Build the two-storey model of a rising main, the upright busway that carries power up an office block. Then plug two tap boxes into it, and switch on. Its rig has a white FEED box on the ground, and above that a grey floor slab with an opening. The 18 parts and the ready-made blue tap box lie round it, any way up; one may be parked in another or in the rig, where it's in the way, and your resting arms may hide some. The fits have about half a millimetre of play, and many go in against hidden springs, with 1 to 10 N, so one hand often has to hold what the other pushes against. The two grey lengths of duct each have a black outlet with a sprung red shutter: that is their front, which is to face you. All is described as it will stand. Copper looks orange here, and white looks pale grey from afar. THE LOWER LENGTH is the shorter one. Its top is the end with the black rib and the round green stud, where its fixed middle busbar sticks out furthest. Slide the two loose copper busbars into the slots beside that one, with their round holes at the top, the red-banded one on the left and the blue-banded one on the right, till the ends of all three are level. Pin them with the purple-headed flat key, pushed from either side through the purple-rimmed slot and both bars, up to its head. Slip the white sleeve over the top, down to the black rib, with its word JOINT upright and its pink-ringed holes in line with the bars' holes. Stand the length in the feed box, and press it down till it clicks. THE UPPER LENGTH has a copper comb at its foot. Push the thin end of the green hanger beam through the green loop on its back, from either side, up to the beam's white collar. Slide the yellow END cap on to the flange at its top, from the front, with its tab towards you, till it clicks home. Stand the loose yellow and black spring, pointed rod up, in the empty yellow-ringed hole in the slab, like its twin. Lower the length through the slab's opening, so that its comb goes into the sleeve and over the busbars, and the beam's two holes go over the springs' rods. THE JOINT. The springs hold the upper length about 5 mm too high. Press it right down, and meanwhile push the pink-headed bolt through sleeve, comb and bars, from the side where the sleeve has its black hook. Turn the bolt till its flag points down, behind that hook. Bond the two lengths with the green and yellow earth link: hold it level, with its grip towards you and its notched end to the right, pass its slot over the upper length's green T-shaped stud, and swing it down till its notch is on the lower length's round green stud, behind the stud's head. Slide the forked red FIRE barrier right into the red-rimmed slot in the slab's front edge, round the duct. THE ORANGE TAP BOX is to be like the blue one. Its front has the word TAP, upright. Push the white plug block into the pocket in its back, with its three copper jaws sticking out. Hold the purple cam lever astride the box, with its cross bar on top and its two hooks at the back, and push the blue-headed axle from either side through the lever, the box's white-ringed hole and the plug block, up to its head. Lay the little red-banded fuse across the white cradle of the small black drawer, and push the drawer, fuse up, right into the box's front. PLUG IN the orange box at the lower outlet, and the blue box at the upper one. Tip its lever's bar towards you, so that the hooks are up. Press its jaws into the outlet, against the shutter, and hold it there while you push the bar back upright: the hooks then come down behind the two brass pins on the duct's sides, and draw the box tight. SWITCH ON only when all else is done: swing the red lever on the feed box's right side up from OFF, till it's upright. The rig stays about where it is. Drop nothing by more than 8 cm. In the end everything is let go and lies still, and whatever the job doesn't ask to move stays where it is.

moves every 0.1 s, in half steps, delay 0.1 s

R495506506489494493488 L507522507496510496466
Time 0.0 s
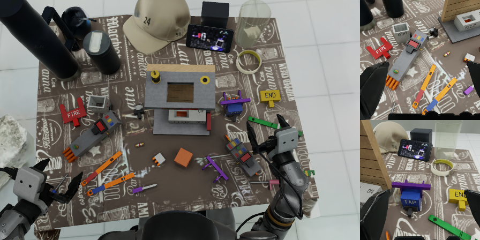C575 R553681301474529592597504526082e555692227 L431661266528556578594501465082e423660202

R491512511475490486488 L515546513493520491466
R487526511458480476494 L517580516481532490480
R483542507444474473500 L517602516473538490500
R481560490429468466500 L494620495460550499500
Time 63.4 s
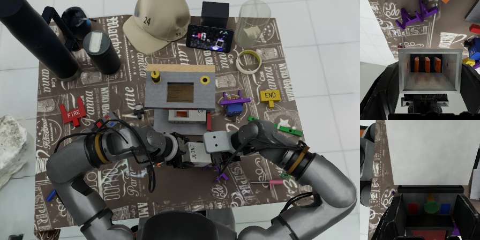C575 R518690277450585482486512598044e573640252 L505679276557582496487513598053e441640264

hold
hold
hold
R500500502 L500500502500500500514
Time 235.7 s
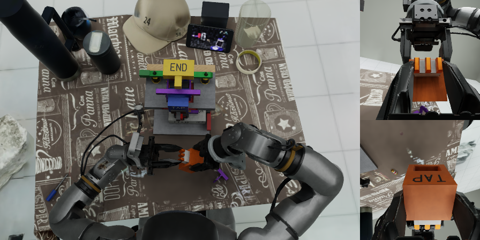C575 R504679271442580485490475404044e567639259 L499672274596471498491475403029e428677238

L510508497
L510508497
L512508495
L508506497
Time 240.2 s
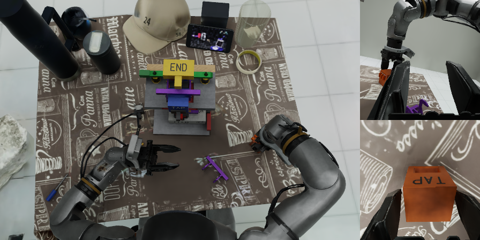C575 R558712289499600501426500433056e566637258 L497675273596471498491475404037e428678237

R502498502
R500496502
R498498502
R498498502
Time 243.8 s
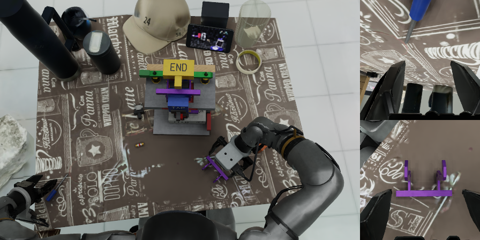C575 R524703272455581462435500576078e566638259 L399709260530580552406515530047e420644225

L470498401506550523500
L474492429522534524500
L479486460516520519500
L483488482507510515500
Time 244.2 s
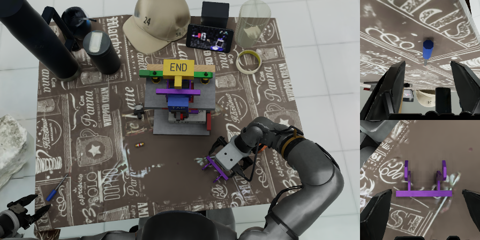C575 R524703272455581462435500576078e566638259 L397710246538579549417506555047e419654220

L485492491497504512500
L489498485493502507500
L487498483491502507500
L487498483491502507500
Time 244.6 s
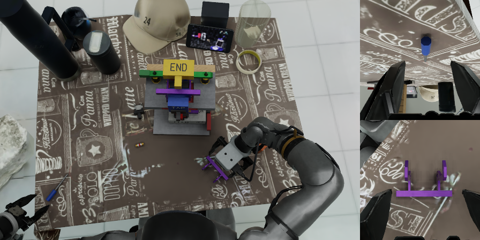C575 R524703272455581462435500576078e566638259 L396709246537578551418501557047e419656219

L489500485494500505500
L495500490
L496500496
hold
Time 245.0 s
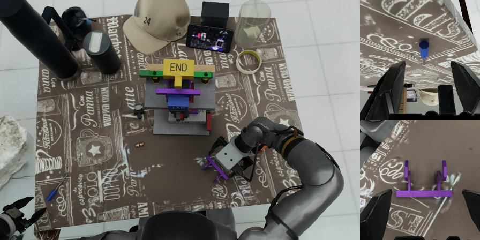C575 R524703272455581462435500576078e566638259 L395709244535580549418500557047e419655219

hold
hold
hold
R493514493500500500490 L507514509500498500480
R487524489500500500490 L513524515498498502480
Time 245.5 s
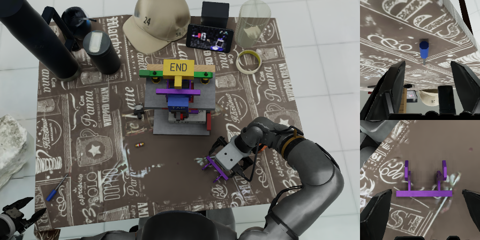C575 R525703271455581462435500576076e566638259 L394709245534580549418500557043e419655219

R485530485500500498494 L519530514496500500489
R489520489 L513520507
R493518489 L510518505
R493518489 L510516505
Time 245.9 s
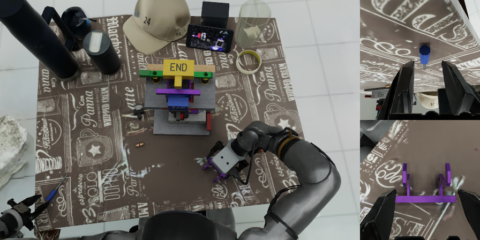C575 R523706270456581462435500576068e565639260 L397713247534580549418500557028e419654220

R493518489 L508516505
R493516491 L510516505
R495516490 L508514505
R497512492 L506512503
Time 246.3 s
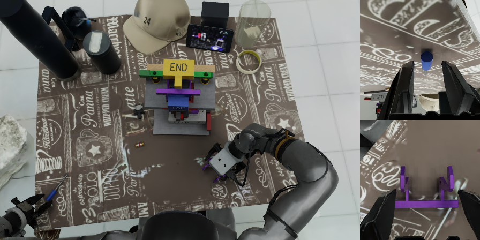C575 R521709269456581463435500576068e565640261 L398715248533581548418500557028e419655220

R497512492 L506512503
R495512492 L506512503
R497510492 L504508502
R499506494 L504504500
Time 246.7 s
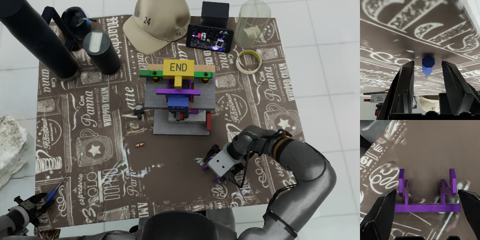C575 R521710268456582463435499576068e564641261 L398717249534581548418501557028e419656221

R501504494498500500460 L502504498500500500472
R501504494498500500460 L504502498500500500472
R501504494498500500460 L502502500500500500486
R500504496498500498460 L504500500500500498489
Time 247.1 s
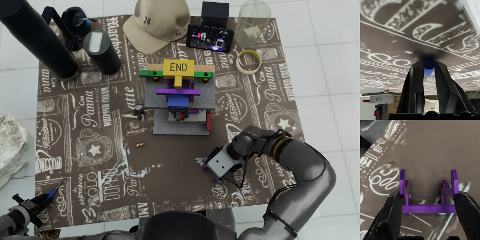C575 R520711268456581463435500576053e564641261 L398717249533581549417500556012e419656221

R500504496498498498460 L500500500500500500489
R500504496 L500500500500500500489
R500504496
R500502496
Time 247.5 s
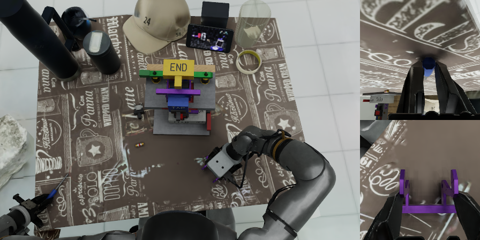C575 R520711268456581462435500576053e564641261 L399717249533581549417500556011e419655221

R500502496
R502504496
R502504496
R502502496
R502502496
R502504496
R500482498 L500480500
R500460498 L500460500
R514442501501510492490 L511446515497502492490
R528440506503518484490 L522446528495504484490
R557438513505532468490 L547456534490504479490
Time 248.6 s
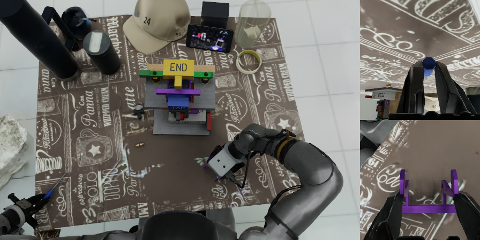C575 R521706269458583464435500576053e565637260 L399712249534582547418501557011e419650222

R579436519504542456490 L569464538488504479490
R598440533505558444490 L601478537484504479490
R609448542504570436490 L621488535484504477490
R608462552502580436490e497482488 L638494534484504477490
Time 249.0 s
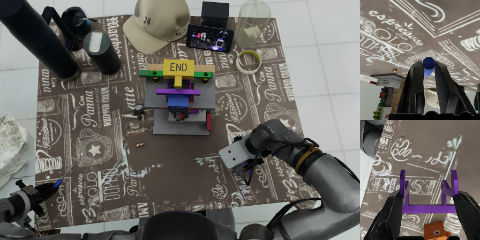C575 R537692275477595480461510592053e569626249 L411703257545580539420515559011e422638227

R604472555501588438490e485490515 L644498535484504477490
R584484568507592442490 L648502533486504479490
R570490572509594445490 L648502531488504481490
R542510566506596454490 L648504527485506483490
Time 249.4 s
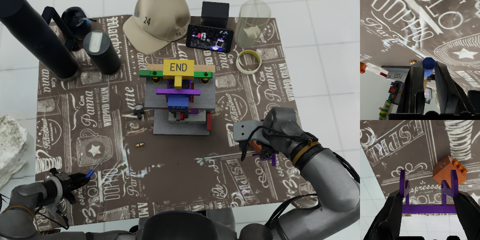C575 R555689284507599484516514598053e565624252 L434702264554578532424530558011e426630230

R525524560505598460490 L645506521483506484490
R498528546506580474490 L641506518485506485490
R485526533510566483490 L637500520491506485490
R486514521509542491490 L615496518495506490490
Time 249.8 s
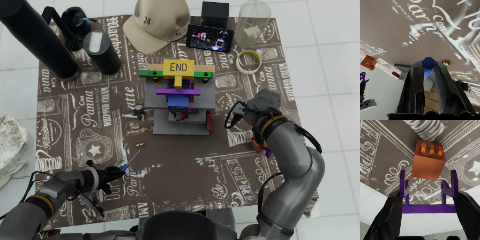C575 R557695292522595476563505578053e553630265 L458705268561575524428541555011e424635229

R491504515506526497490 L593492514497508494490
R499496512506512499490 L587492514496508498490
R499494508504506500490 L594498508494508495490
R499494506 L609508497489508493490
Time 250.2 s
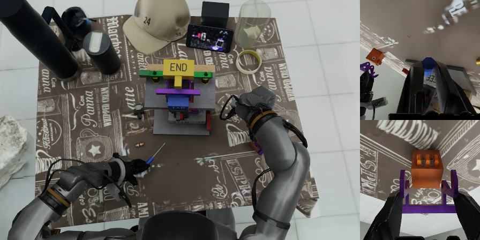C575 R556697293522594475573501568053e549634268 L476704273566571523431546556011e420656231

R499494506 L619512496487508493490
R501494506 L631510497489508491490
R499496506 L633510497489508489490
R500496504 L635508500491506489490
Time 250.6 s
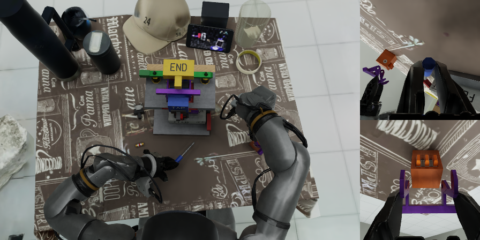C575 R556697293522594475573501568053e549634268 L494706274570570516435552555011e427671243

R500496504 L636506502495506488490
L637504498497508486490
L633504499501508486490
L609500495503508486490
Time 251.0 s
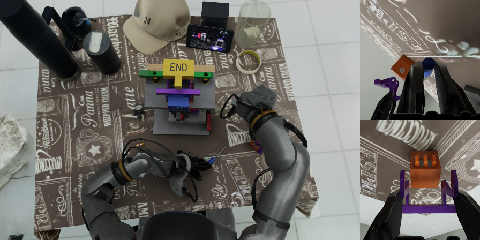C575 R556697294522595476574501568053e549634268 L519709273575565509441560554011e444682254

L589496490505508486490
L559486491507506487490
L541480495507504489490
L524474498507504491490
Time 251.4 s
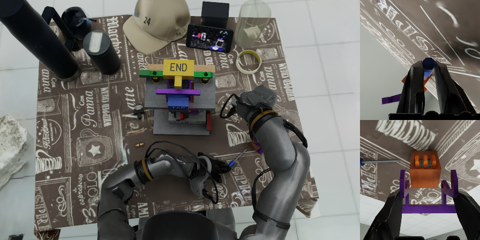C575 R556697294522595476574500568053e549634268 L534713272578562506446563556011e456686256

L518474498505504492490
L518472496505506490490
L518472498505504490490
L516472497505504490490
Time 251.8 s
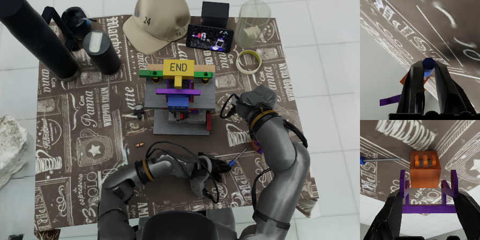C575 R556697294522595476574500568053e549634268 L534713272578562507445562556011e457686256

L516470497505504492490
L512476499505504492490
L508484501e506504497
L504490498
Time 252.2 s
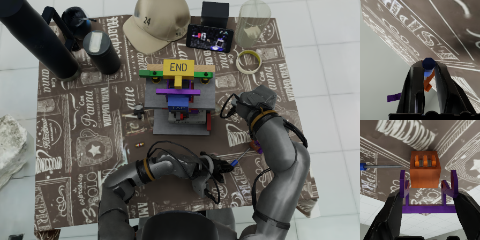C575 R556697294522595476574500568053e549634268 L536711272580560506448563558011e457686257

hold
hold
hold
hold
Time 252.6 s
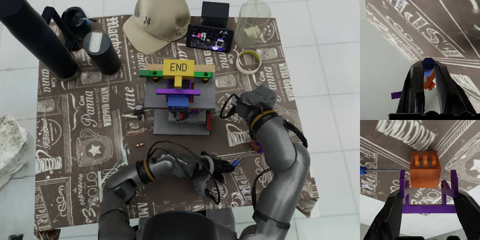C575 R556697294522595476574500568053e549634268 L536710272581559506449563558011e458686256

R500506500
R500512498
R498512498502500502490
R498512498
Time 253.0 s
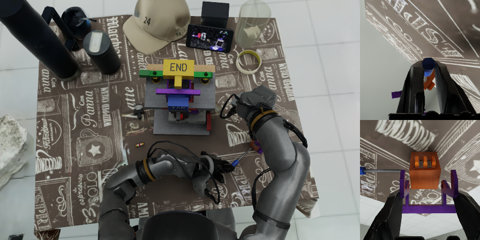C575 R556697294521595477574500568053e549634268 L536710272581559506449563559011e458686256

R498510496
R498508496
R498506496
R499508494
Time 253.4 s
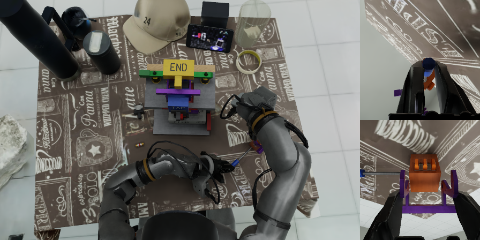C575 R556698294521595478574500568053e550634268 L536710272581559506449563559011e458686256

R499508494
R497508494
R498506496
R498506498
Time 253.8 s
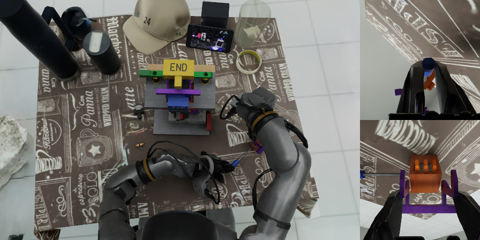C575 R556699294521595478573500568053e550635268 L536710272581559506449563559011e458686256

R500506498
R502506498
R503508494
R503508494
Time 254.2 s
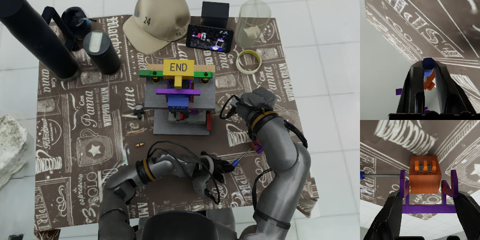C575 R556699294520595478574500568053e550635268 L536710272581559506449563559011e458686256

R501508492
R497506494
R499508494
R498512496
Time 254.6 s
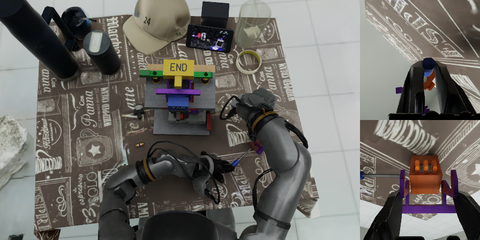C575 R556699294521595478574500568053e550635268 L536710272581559506449563559011e458686256

R498516498
R498518498
R498518500
R498518500
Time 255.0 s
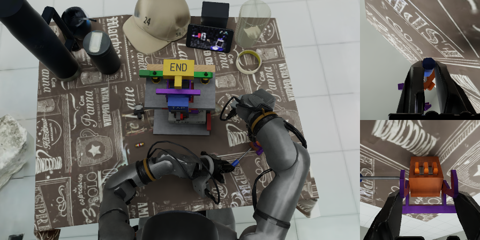C575 R556701294521595477574500567053e550636268 L536710272581559506449563559011e458686256

R498518500
R496516500
R496512498
R496508498
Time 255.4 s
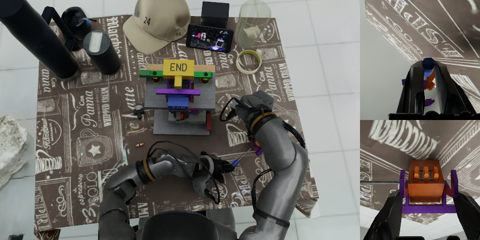C575 R556704294521595477574500568053e550638269 L536710272581559506449563559011e458686256

R498506498
R498506496
R498504496
R498504496
R498504498
hold
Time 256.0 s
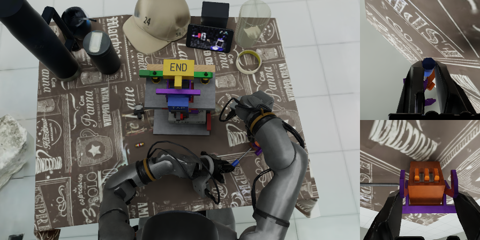C575 R556704294520595477574500568053e550638269 L536710272581559506449563559011e458686256

hold
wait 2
L504500500
L508498503498500502490
L506500505
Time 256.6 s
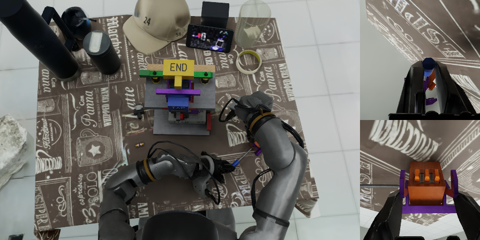C575 R556705294521595477574501568053e550639269 L536710272581559506449563559011e458686256

L504500502
hold
hold
hold
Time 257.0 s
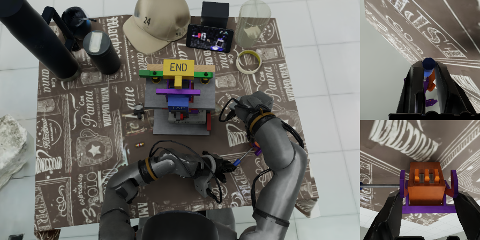C575 R556705294521595477574500568053e550639269 L537710272580560506449563558011e459686257

hold
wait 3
L500500502
L502498504
L504500504
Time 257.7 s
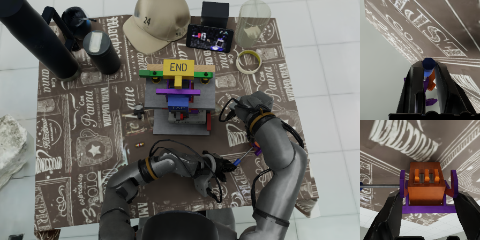C575 R556705294521595477574501568053e550639269 L537710272580560506449563558011e459686257

L504500502
L504500504
L504500504
L505500506
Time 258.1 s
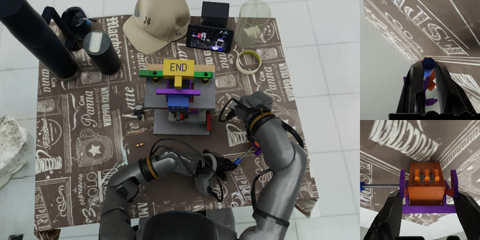C575 R556705294521595477574501568053e550639269 L538709273580560506449564558012e460686257

L507500507
L509500509
L511500511
L511500511
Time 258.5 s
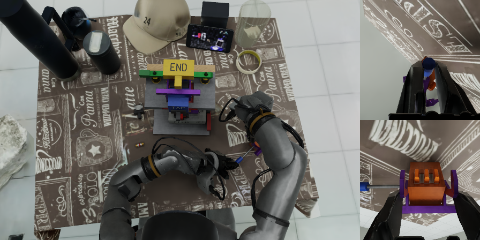C575 R556705294521595477574500568053e550639269 L539709274580560505449564557012e461685258

L511500511
L511500511
L509500511
L509500511
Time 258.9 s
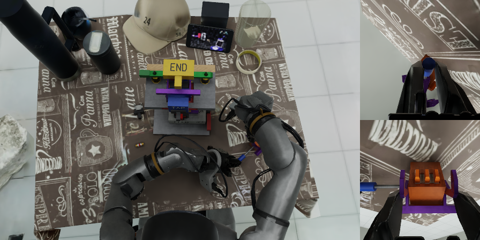C575 R556705294521595477574500568053e550639269 L541709276580560505449564557012e463684259

L511500513
L511500513
L511500511
L509500511
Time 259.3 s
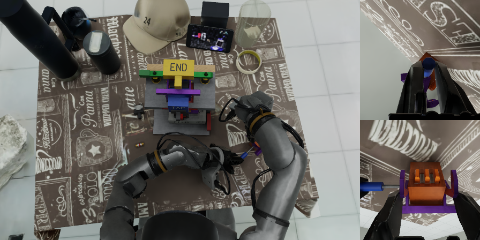C575 R556705294521595477574500568053e550639269 L543709277580560505449564557012e465683260

L509500511
L511500513
L511500513
L511500513
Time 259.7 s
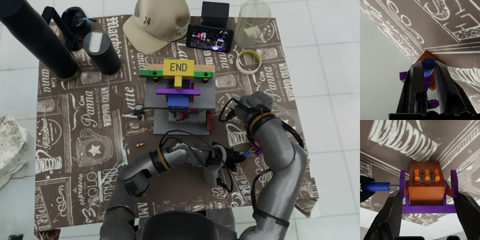C575 R556705294521595477574500568053e550639269 L545710279580560505449564557012e467682261

L511500511
L511500513
L509500513
L509500513
